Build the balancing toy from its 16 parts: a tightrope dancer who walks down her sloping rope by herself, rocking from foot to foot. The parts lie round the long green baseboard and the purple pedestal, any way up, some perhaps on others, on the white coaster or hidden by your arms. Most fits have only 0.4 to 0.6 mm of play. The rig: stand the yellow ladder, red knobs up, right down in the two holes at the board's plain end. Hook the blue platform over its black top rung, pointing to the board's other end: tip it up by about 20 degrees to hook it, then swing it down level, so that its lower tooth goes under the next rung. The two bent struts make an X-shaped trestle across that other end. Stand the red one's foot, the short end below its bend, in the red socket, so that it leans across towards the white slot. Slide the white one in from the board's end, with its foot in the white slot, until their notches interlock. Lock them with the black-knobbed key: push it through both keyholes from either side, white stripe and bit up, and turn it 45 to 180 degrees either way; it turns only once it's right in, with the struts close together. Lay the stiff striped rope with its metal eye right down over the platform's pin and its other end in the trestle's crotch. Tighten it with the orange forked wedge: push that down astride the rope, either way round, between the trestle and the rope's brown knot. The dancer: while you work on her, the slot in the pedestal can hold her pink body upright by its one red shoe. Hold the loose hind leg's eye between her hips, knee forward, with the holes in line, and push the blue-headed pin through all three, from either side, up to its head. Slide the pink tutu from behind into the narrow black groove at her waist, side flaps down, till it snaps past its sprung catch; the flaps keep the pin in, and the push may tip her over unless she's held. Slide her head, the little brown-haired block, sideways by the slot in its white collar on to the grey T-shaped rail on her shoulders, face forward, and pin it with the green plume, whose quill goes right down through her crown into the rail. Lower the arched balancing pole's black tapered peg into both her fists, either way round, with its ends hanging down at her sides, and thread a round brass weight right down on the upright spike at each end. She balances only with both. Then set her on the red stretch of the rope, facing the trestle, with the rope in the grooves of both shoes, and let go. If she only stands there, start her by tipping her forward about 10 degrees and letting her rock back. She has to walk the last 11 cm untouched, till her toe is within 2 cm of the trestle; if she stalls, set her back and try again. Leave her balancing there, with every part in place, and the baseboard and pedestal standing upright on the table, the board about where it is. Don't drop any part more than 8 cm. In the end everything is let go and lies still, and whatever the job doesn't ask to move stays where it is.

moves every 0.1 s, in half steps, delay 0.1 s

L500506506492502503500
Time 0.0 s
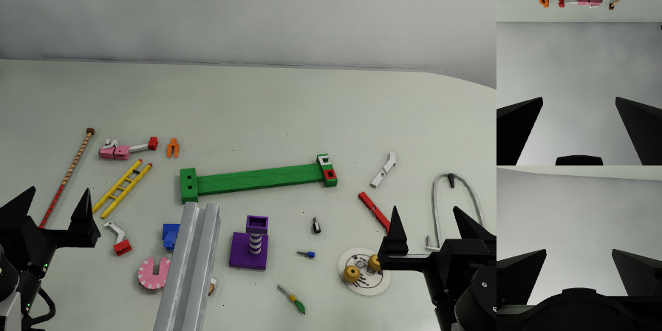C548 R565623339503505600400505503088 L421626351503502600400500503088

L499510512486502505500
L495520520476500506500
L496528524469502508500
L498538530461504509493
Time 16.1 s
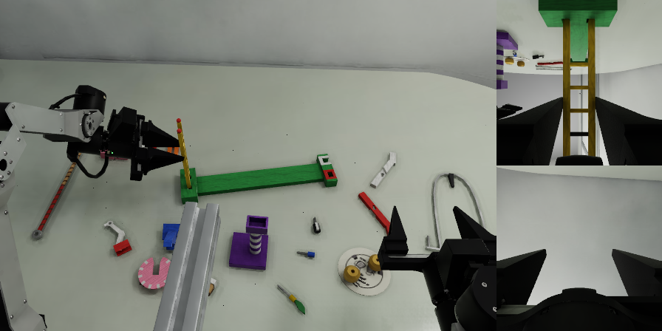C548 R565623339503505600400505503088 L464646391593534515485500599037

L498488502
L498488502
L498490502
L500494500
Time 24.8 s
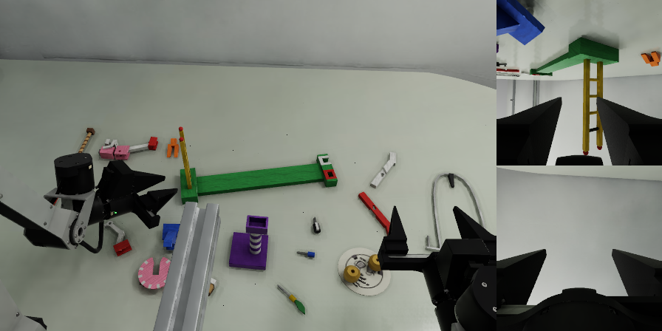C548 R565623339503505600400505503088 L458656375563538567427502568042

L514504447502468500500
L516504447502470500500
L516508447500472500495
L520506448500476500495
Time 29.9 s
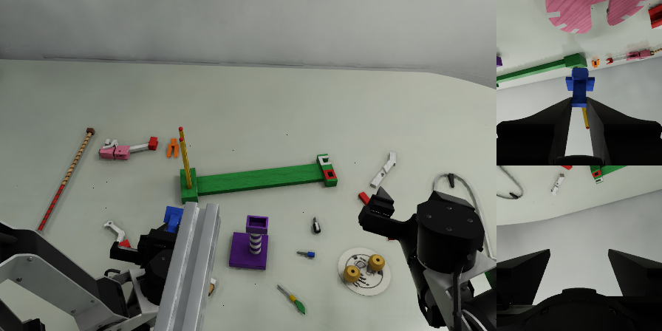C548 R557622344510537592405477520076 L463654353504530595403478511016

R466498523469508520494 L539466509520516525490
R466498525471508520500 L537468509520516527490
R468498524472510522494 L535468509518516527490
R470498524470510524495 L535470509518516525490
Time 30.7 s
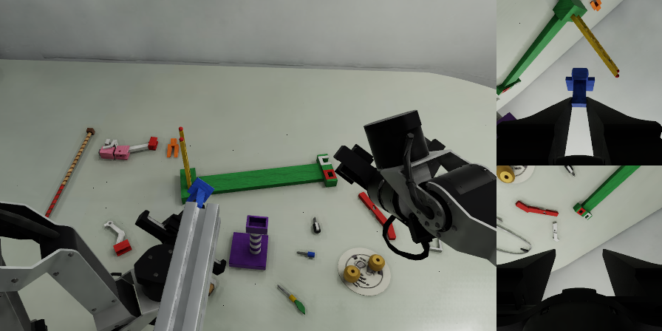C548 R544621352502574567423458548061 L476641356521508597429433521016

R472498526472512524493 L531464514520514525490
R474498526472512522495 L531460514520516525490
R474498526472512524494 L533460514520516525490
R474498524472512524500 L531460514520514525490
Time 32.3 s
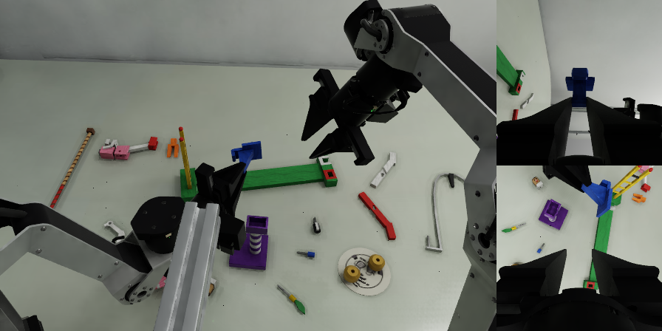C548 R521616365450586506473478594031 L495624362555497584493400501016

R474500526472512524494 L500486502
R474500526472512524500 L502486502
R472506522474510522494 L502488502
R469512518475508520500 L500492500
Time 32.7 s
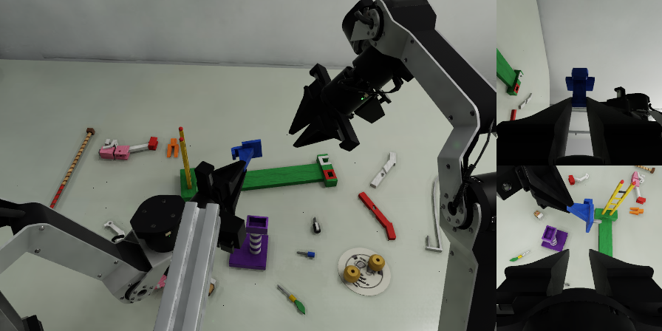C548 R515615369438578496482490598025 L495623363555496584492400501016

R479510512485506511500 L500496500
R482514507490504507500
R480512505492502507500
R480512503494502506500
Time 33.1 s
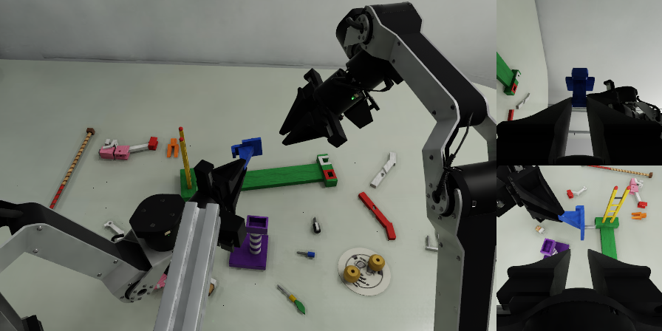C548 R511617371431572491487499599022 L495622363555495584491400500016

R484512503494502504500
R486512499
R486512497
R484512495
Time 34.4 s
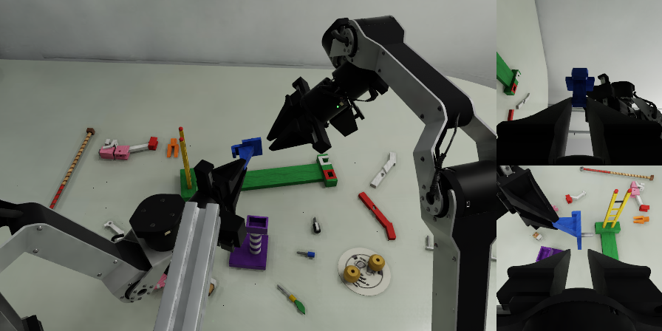C548 R506622372429570491488501599022 L495622363555495584491400500016

R482514495
R484510495
R488510497
R490512497
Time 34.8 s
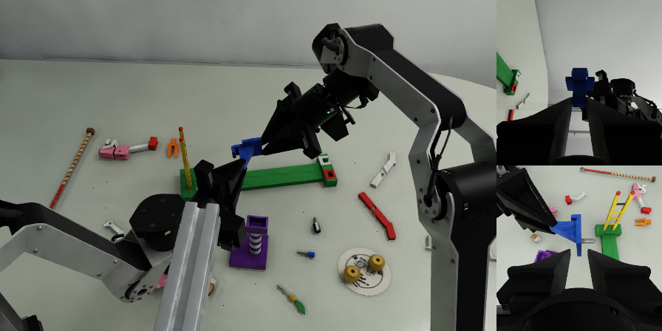C548 R503624371429570491487500599022 L495622363555495584491400500016

R490512497
R492510497
R496506498502498500478
R498502500502498500478
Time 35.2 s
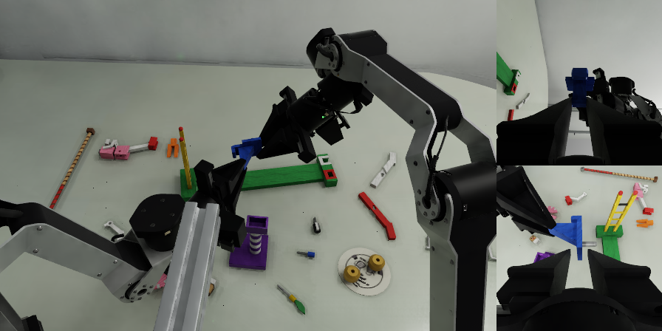C548 R501626371429570490487500599009 L495622363555495584491400500016

R500500500500500500491
hold
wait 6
L500500500500500500514
L500500500500500500510
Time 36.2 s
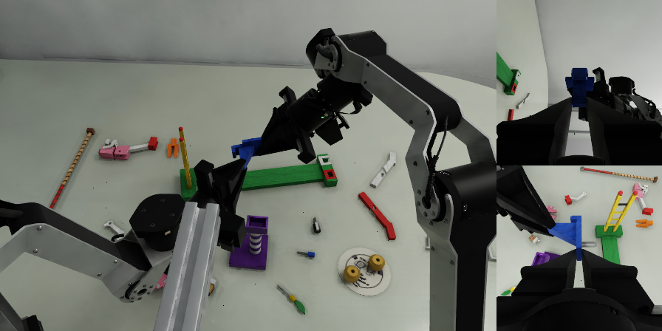C548 R501626371429570491487500599005 L495622363555495584491400500017

L500500500500500500507
hold
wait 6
R495506508508496501496 L491500485
R491512515516494501496 L484500471
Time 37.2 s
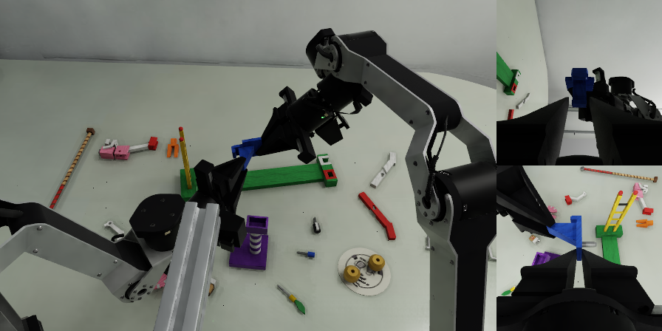C548 R501626371429570491486498599005 L495622362555495584491400500025

R486520523524492502496 L475502454
R484524527528490502496 L470500442
R482526533532490502496 L462498443498500494500
R481526536536490501496 L458496447493498490500
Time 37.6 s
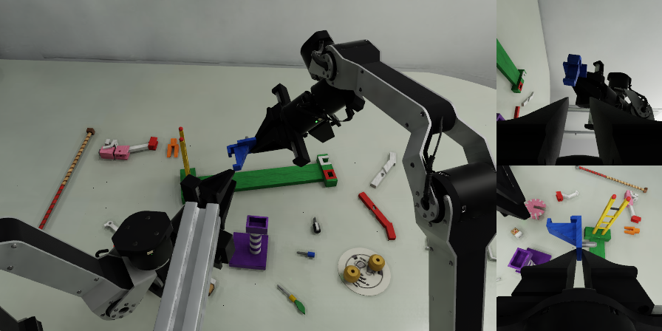C548 R498630377428569500480479596005 L488623354553496585491400501025

R478526534536488501496 L453492459489492485500
R478522532536488501496 L450490472489490481500
R476520532536490501496 L449484486486488475500
R478520530536490501496 L444486496484484471500
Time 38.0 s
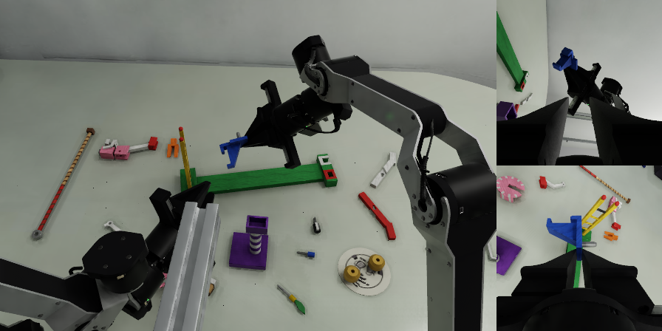C548 R494633384426566513474454585005 L479623350546499589479403509025

R478516526536490501496 L442482502484480469500
R478514526536490501496 L442482504484480469500
R478510524538490501496 L442480504484480469500
R478508524538492501496 L440478506484480469500
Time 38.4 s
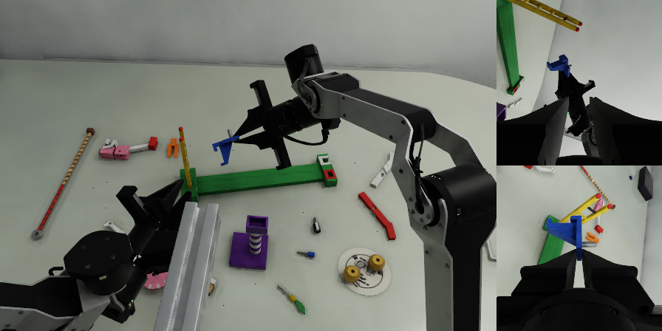C548 R489636390424560525469433567006 L469622350534504594459411518025

R477506520536492501496 L440476506486480467500
R477502518538492501496 L438474507486478467500
R479500516538494501496 L438476507486478469500
R481498511538494501496 L438474507486478469500
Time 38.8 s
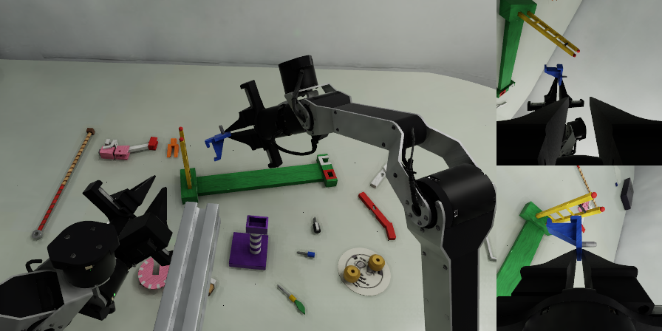C548 R485636395422551536467417545006 L458621351523511597440423523025

R481494509538494501496 L436476507486478467500
R480490507538494503496 L436476509484478469500
R482488503538494503496 L436478509484478469500
R484488501538496501496 L436478509484478469500
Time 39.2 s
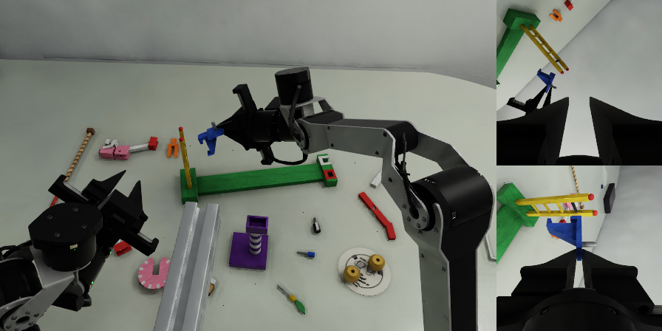C548 R481633397419538545467408519006 L448619352512521597423441523025

R484492499532498502496 L436480507484476471500
R480494495530498502496 L434482507484476471500
R480500495522498502496 L434484507484476471500
R479506493516498501496 L430484509484474471500
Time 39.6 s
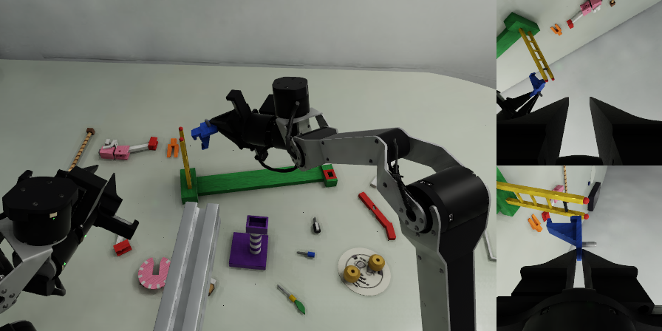C548 R478630397418526550469405498006 L438617353505532594410460519025

R482514495508500499496 L430486509482474473500
R482516495 L428488509482472473500
R488510497 L428488507482472473500
R494506500 L434492507482474477500
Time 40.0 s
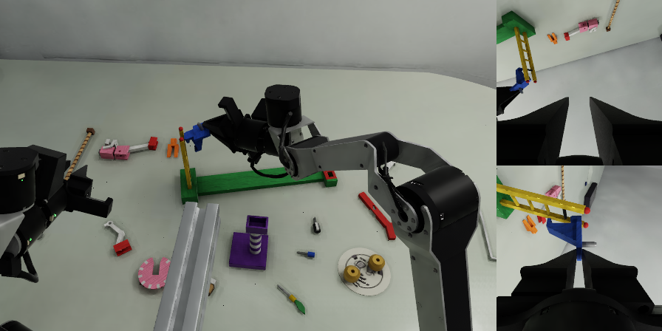C548 R475633396418525551468405495006 L428615354501543590403480511025

L446496506487478485500
L456498505489482487500
L466500504489486487500
L468500504489486487500
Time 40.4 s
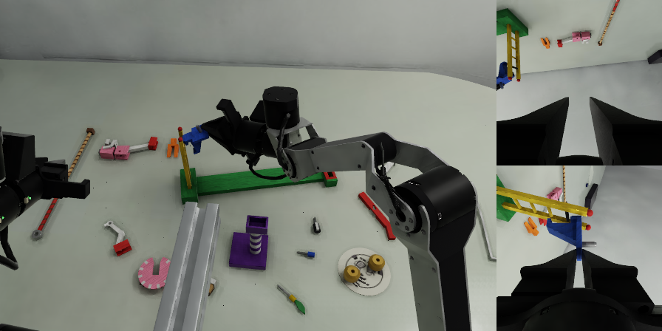C548 R475633396418525551468405495006 L420613354497550587400491502025

L474502502491488489500
L480502501494492494500
L484502501494494494500
L484500501493494490500
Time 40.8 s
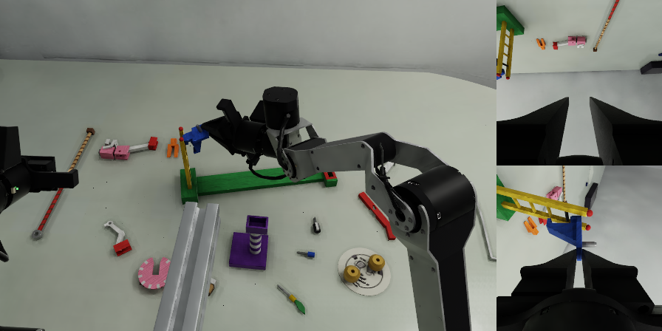C548 R475633396418525551468405495006 L417613355496554584400496498025

L480500501493492490500
L482502501493492492500
L488504501496494496500
L494504500
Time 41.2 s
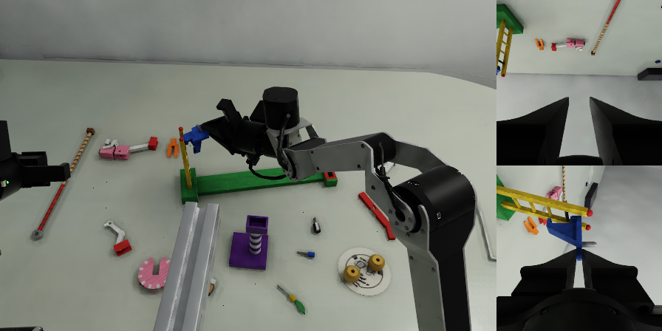C548 R475633396418525551468405495006 L415613355495556583400500495025

hold
hold
hold
hold
hold
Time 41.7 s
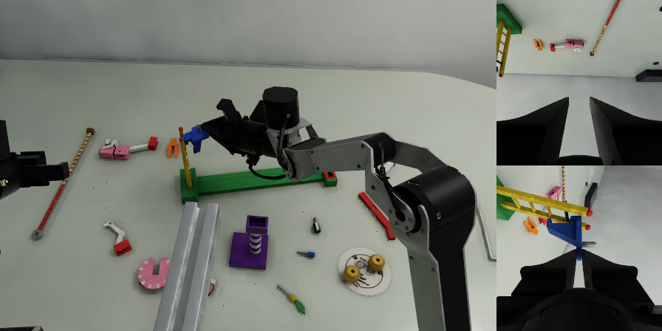C548 R475633396418525551468405495006 L414613355495557582400500494025

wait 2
R498500500
R496500500
R492502499502500502496
R486506497
R488508495
R488510495
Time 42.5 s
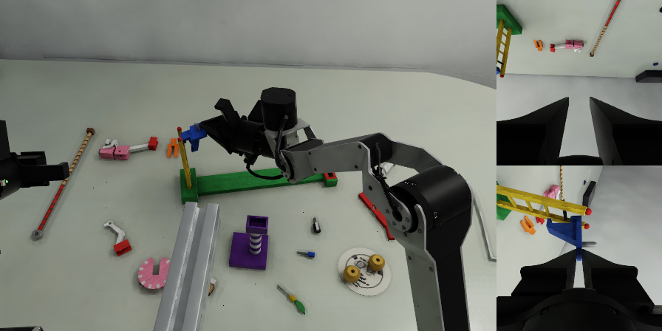C548 R473633396418524552469405494006 L414613355495557582400500494025

R486506495
R488504497
R488506495
R490506497
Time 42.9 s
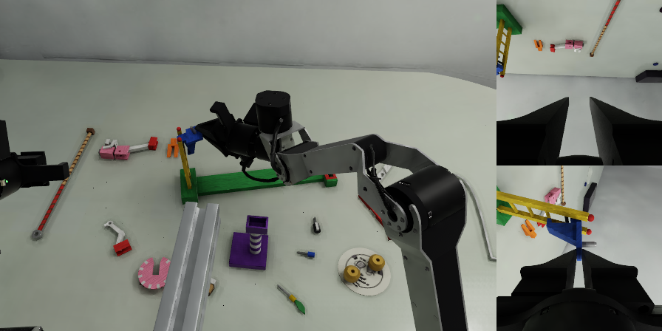C548 R471634396418524552469405494006 L414613355495557582400500494025

R496510498
R500514500
R504514502
R504516500
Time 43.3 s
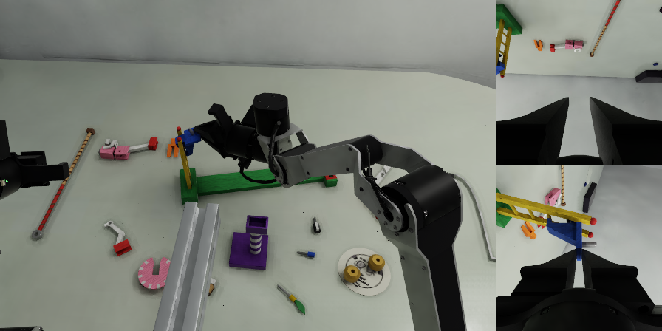C548 R471635396418523552469405494006 L414613355495557582400500494025

R504516498
R506516498
R506518498
R506516498
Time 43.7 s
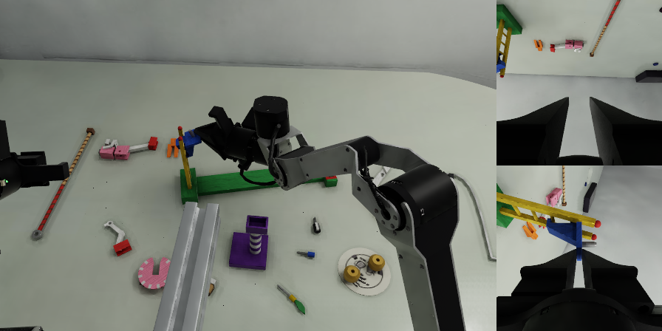C548 R471637396418523552469405494006 L414613355495557582400500494025

R504512498
R502508498
R502508496
R502508496
R502508496
R502508498
R502506498
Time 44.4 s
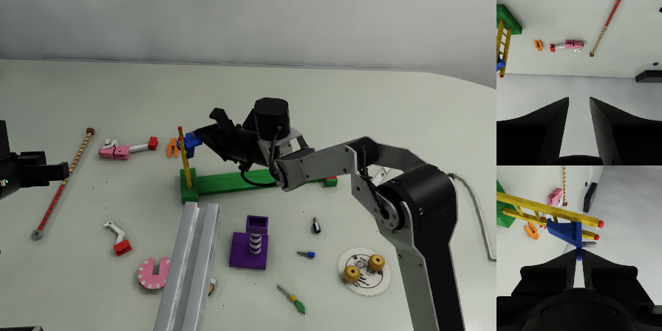C548 R471637396418523552470405493006 L414613355495557582400500494025

R502506498
R502506498
R502506500
R502504500
R502504500
R502504500
R500504500
R500504500
R500504500
R500504500
R500504500
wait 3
R502502500498500504496
R502504500498500506496
R502504502499500508496
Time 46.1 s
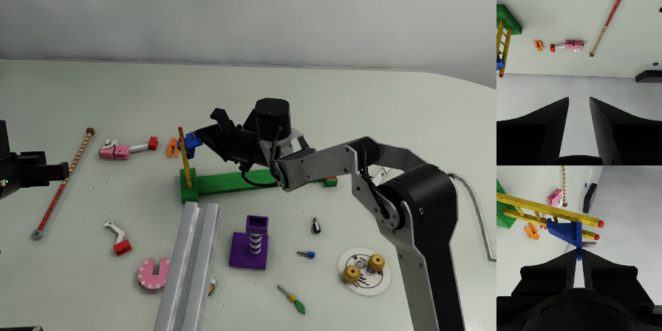C548 R471637396417522552471404494006 L414613355495557582400500494025

R502504502499500510496
R502504502499500510496
R502504500501500510496
R502504500501500510496
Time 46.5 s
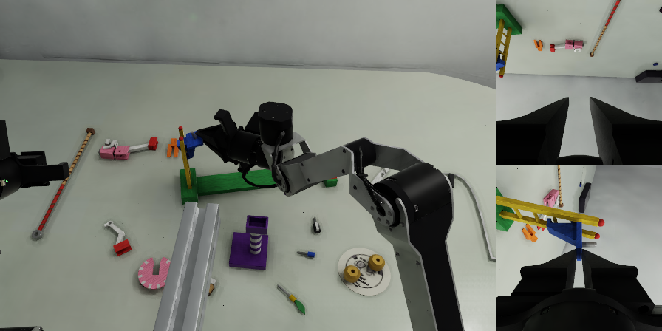C548 R471638396416517551477403494006 L414613355495557582400500494025

R502506500499500510496
R502504500499500510496
R502504500499500508496
R500504500499500508496
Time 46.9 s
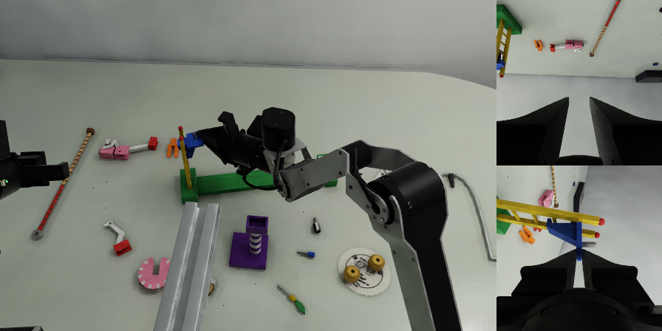C548 R472638396415512551483402495006 L414613355495557582400500494025

R500506498499500510496
R502506498499500510496
R502506498497500510496
R502506500497500510496
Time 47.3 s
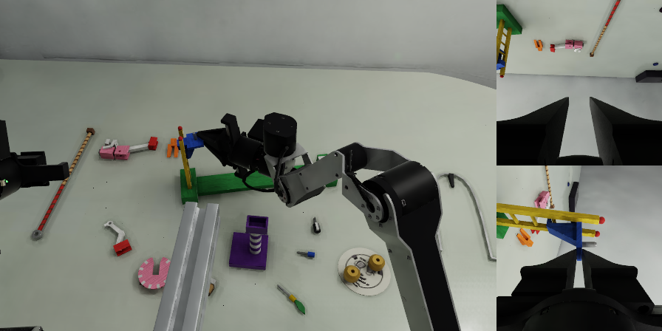C548 R472639396415507551489401496005 L414613355495557582400500494025

R502506500499500510496
R502506498499500510496
R502506498499500510496
R500506498499500510496
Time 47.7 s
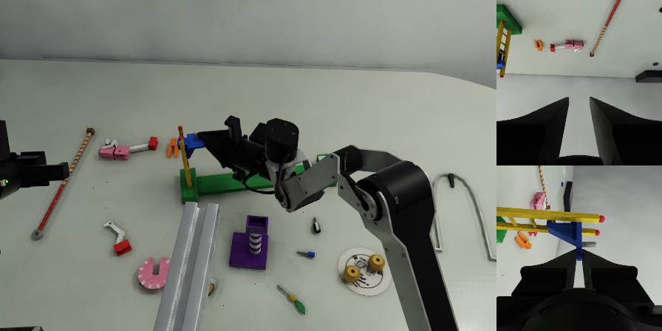C548 R472640396414502552496400497005 L414613355495557582400500494025

R500504500499500508496
R500504500498498506496
hold
hold
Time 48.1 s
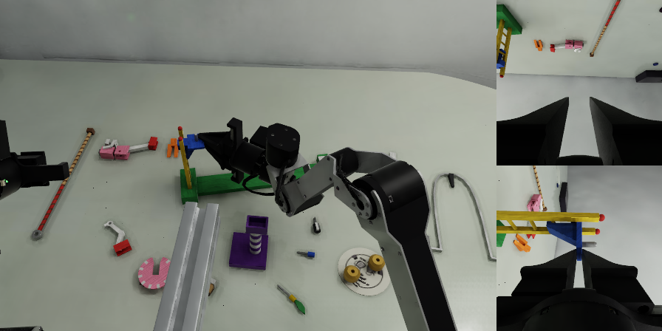C548 R472640396414499551500400498005 L414613355495557582400500494025

hold
hold
R500500500500500500514
R500496500502500500512
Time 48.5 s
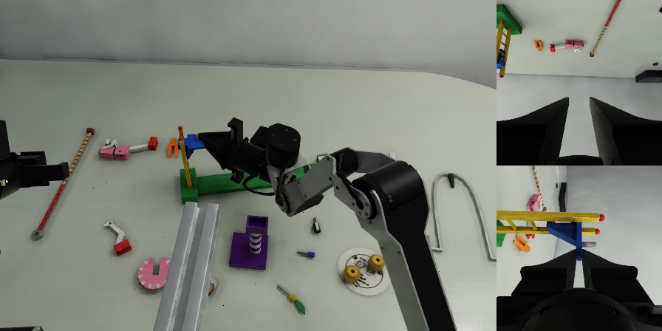C548 R472640396414499551500400498008 L414613355495557582400500494025

R498494500502500500508
R498486498
R498484498
R498486498
R498486498
R498486498
R498486500
R498490500
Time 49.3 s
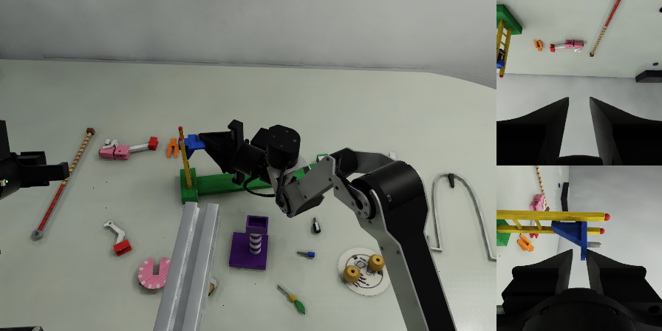C548 R472642396414500551499400499016 L414613355495557582400500494025

R500492500
R500492500
R500494500
R500496502
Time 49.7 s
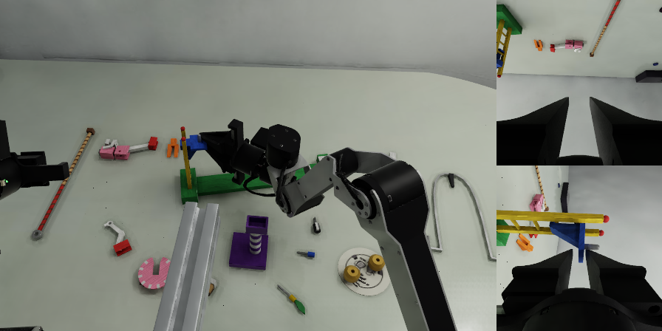C548 R472641396414500551499400498016 L414613355495557582400500494025

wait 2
R512498493
R523498488
R539500481500500498500
R553502478500500494500
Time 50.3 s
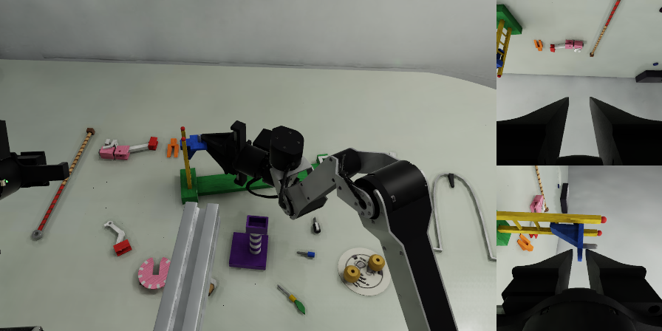C548 R475641394414500551499400498016 L414613355495557582400500494025

R566506475499500484500
R574508477498500478500
R551502488497502486500
R553504488497502484500
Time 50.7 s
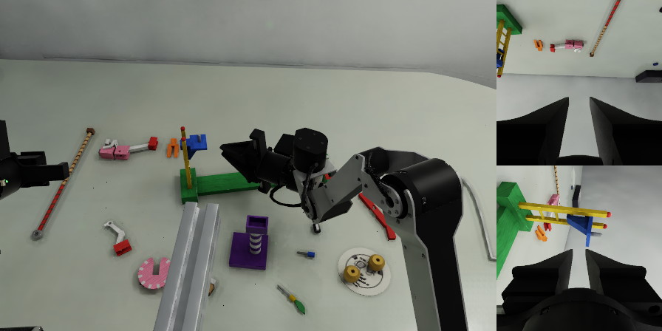C548 R487643390414510551488401499016 L414613355495557582400500494025

R563516481498498474500
R555510484496500478500
R561506488496502478500
R565512481496498472500
